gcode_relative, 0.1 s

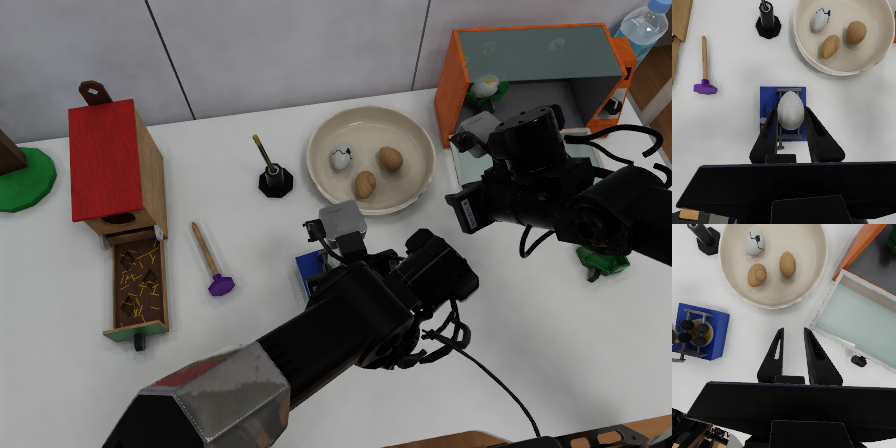R 380 -179 105, 58 22 -78, 36 -93 0, 28. L 309 0 97, 68 10 -73, 17 -99 2, 34. Camera 82 49 673, 44 -8 -89, -18 -98 0

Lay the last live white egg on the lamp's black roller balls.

T2 G91 G1 X0.4 Y0.0 Z-0.4 A0.0 B0.0 C0.0 S26.6
